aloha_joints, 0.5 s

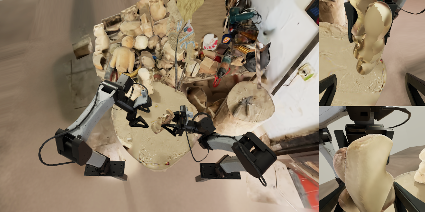R joints 40 81 19 74 -41 28, 192 -6 238, 14 98 14, 93 -8 -35, 63. L joints -24 87 83 -80 50 54, 198 81 258, -25 -73 -63, -93 1 36, 98. Camera -123 21 995, 46 0 -89, 2 -100 1
[-0.424, 1.521, 1.454, -1.395, 0.878, 0.947, 1.00, 0.695, 1.421, 0.323, 1.289, -0.723, 0.490, 0.65]

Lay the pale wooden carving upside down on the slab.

[-0.507, 1.542, 1.304, -1.141, 0.934, 0.899, 1.00, 0.695, 1.421, 0.322, 1.289, -0.723, 0.490, 0.54]
